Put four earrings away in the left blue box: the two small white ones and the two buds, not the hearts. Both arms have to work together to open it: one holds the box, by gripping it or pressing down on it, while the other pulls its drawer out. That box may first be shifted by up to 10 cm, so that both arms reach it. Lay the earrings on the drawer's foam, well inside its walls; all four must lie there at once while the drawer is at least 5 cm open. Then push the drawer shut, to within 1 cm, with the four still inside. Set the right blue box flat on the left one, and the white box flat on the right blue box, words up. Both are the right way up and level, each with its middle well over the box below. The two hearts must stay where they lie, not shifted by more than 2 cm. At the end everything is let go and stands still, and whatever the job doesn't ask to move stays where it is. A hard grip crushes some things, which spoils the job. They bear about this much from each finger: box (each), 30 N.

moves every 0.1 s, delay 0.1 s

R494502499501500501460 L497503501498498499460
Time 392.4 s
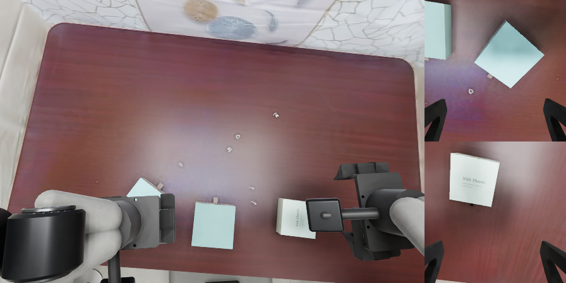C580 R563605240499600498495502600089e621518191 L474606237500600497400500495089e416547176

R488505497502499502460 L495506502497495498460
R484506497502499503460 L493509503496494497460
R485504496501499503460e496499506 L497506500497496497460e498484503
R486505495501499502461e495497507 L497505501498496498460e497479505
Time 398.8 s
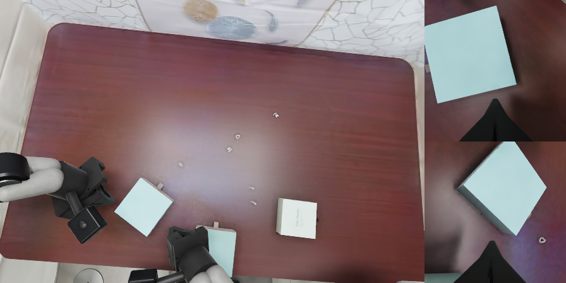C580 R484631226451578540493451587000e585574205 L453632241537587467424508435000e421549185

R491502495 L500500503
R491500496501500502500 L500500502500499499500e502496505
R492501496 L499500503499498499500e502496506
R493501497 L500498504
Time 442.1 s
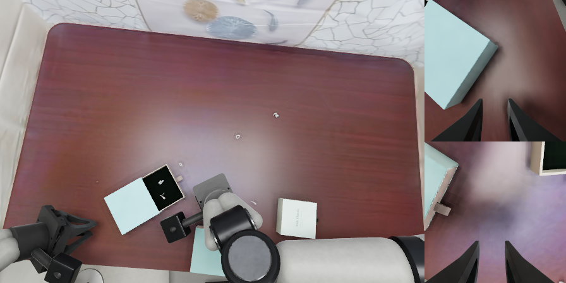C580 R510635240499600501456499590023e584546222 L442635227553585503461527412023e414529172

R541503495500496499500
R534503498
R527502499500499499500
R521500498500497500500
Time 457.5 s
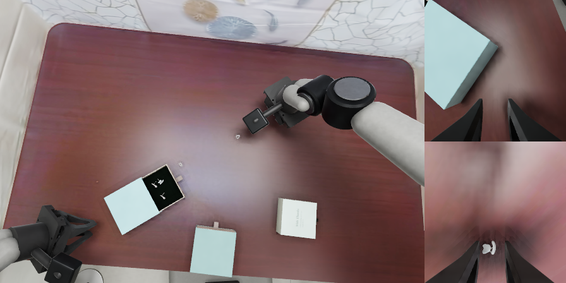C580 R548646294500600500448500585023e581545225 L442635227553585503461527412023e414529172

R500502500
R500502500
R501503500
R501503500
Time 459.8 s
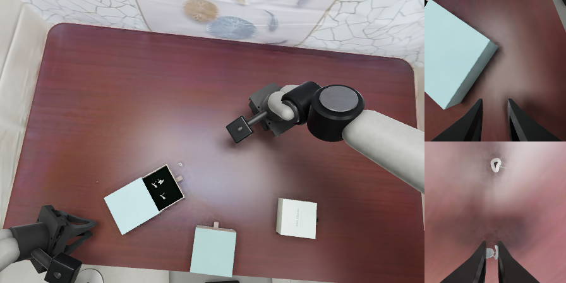C580 R536639285500600497448502585010e583542225 L442635227553585503461527412023e414529172

R481495488
R481496487498500499491
R478496482
R470496477497500500491
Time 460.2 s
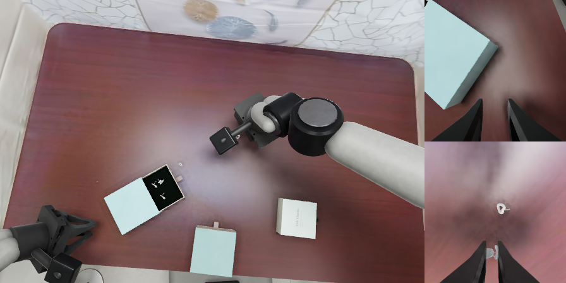C580 R528638279501600495449504586010e582542225 L442635227553585503461527412023e414529172

R477496485
R480496486
R480497482498500498491
R471496476497499499491
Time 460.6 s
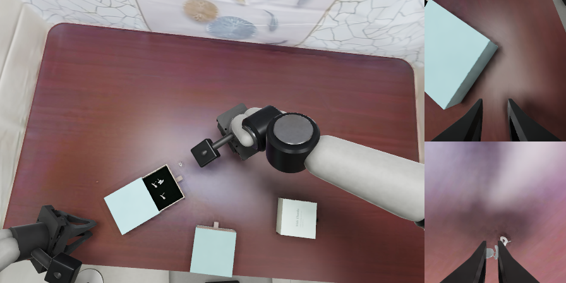C580 R519637272501600493449506586010e580542226 L442635227553585503461527412023e414529172

R476495485
R479496485498499500491
R478497482497500499491
R472497476497500499491
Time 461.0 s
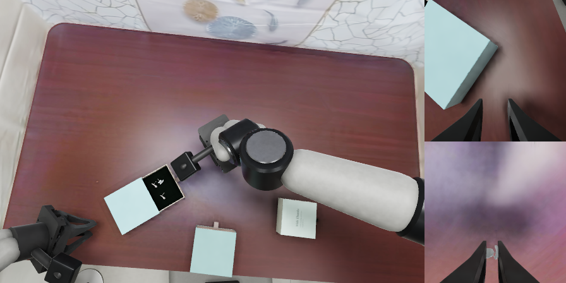C580 R511636266501600491448508585010e576543226 L442635227553585503461527412023e414529172

R476496483
R478497483498499500491
R478498481497500499491
R471498475496500500491
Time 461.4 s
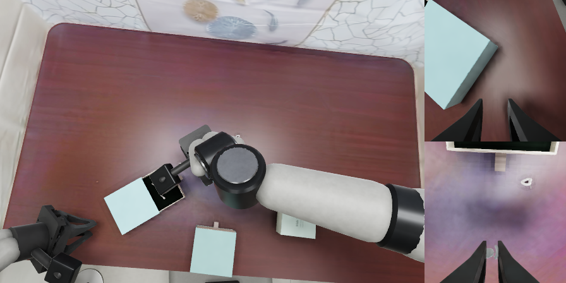C580 R501634259501599490448509585010e571544227 L442635227553585503461527412023e414529172

R478498482
R480498482
R478499480497500499491
R472498476496499499491
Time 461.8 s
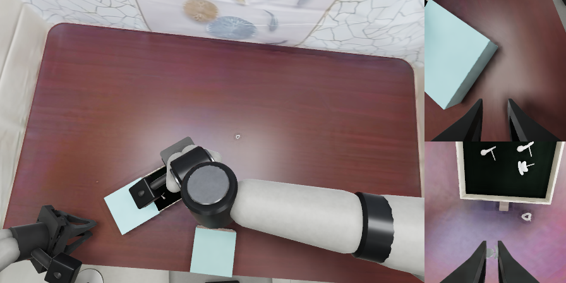C580 R492633252500599488448511585010e565545227 L442635227553585503461527412023e414529172

R479498483
R488505488
R492511489
R491511489498501499491
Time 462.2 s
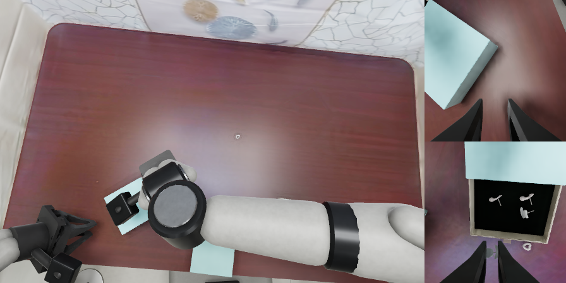C580 R485633246500599485447513584010e560547227 L442635227553585503461527412023e414529172

R492509493
R498511499
R501512501
R500510500
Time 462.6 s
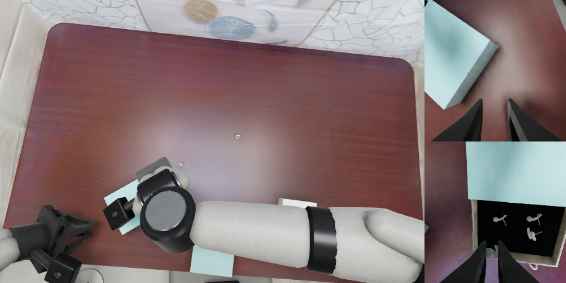C580 R483637245500599483449515585010e557550226 L442635227553585503461527412023e414529172

R498507498
R498506499
R500507500
R500507500499499500491
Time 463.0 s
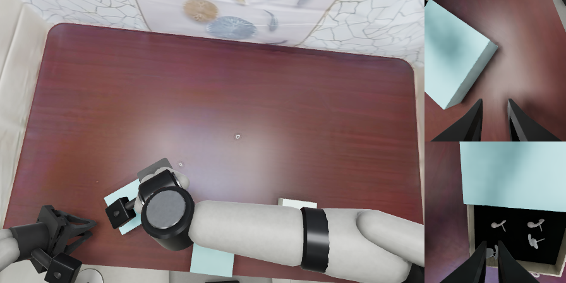C580 R483639244500599483449514585010e557551226 L442635227553585503461527412023e414529172

R500507499
R500504499
hold
hold
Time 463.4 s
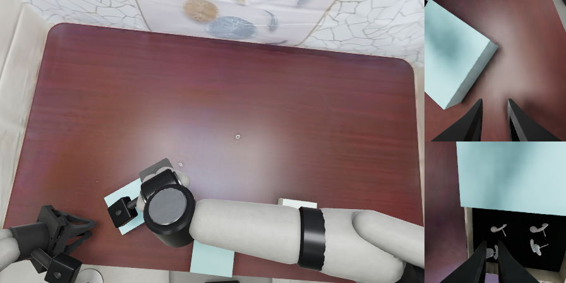C580 R483641244500598482448515584010e556552225 L442635227553585503461527412023e414529172

hold
R499501500500499500514
R500501500500499499513
R501501500500500499511
hold
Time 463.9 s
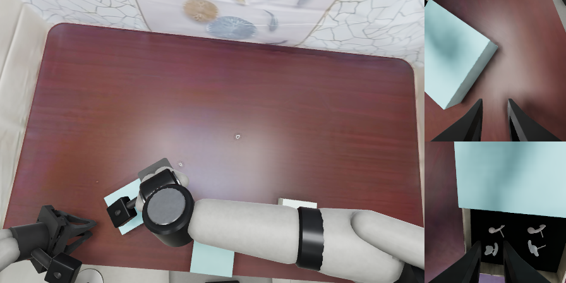C580 R482641244500598483447515584021e556552225 L442635227553585503461527412023e414529172

hold
hold
R501494500499501504500
R501488501498501508500
R502485504497502510500
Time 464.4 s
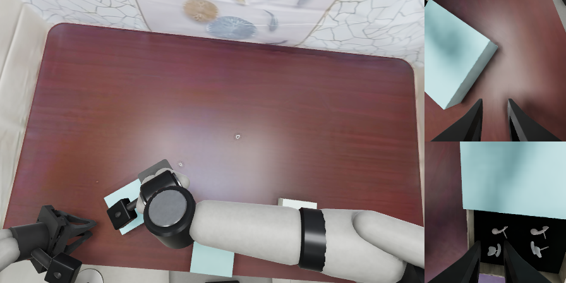C580 R482639243496598481446514583021e559552225 L442635227553585503461527412023e414529172

R503489506498502507500
R504491508498502510500
R504490510497502514500
R507494511497503511500
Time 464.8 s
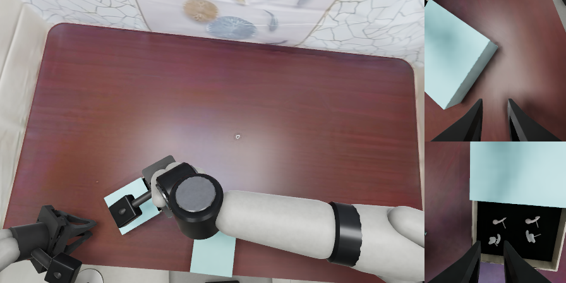C580 R482634246481596477446509583021e567553225 L442635227553585503461527412023e414529172

R510500508497503508500 L501502501
R505499507497502509500 L502503501
R503496509498502510500 L502504502
R506498509498502509500 L502504502
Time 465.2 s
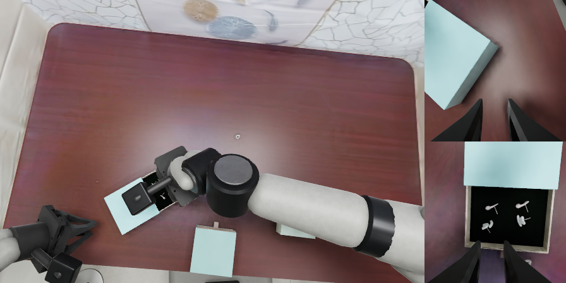C580 R485634249471592474447507584021e574554224 L443636227553585503461527412023e414529172

R505499507497502509500 L503504503
R504499508497502509500 L501505502
R503499508498502508500 L501505502
R505501508498502506500 L500506502
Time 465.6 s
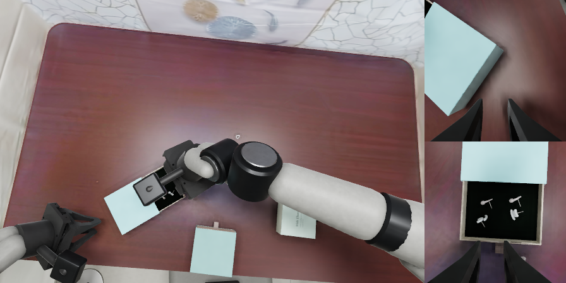C580 R486634251461587471447504584021e578556222 L444636228554584503461528412023e414531172

R505501507498502506500 L500505502
R503500506499502505500 L500504501
R502502504499502504500 L499504500
R501503503499502504500 L500505501
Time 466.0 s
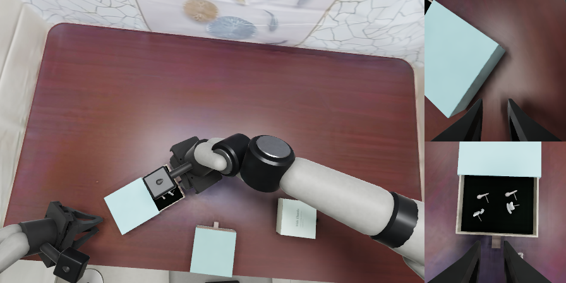C580 R487634252455584469447503585021e580558221 L445637229553584503461528412023e414532172

R501503504499502504500 L500505501
R502504504499502504500 L500505501
R501504505499502505500 L499505501
R502504504499502505500 L500505502
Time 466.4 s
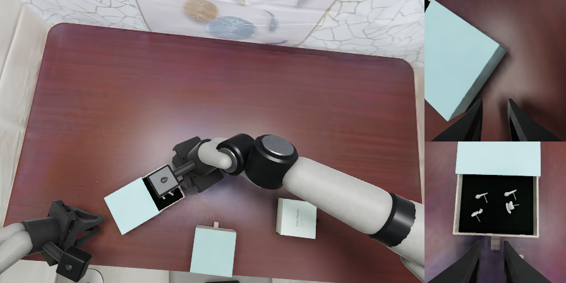C580 R487636253451581468447501585021e581560220 L445638229554584503461528412023e414533173

R502504504499502504500 L500505501
R502504504499502504500 L500505501
R501503505499502504500 L500505501
R500502504499502504500 L500504501
